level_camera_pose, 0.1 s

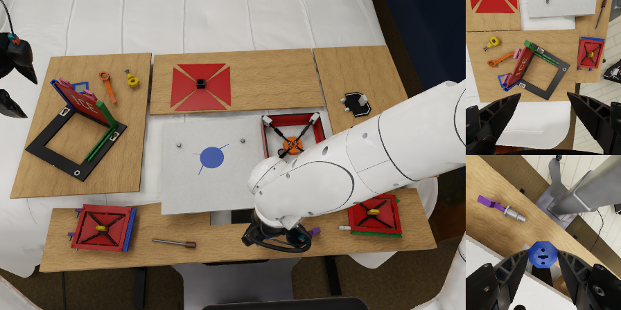R 72 688 151, 1 100 -2, -74 -1 -68, 47. L -428 486 373, 0 100 0, 6 0 -100, 83. Camera 735, 0 90 44, 100 0 0
R518672288501600498426499432047 L393621343500600500506500400083

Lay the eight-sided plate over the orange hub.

R524663295500600499444499417002
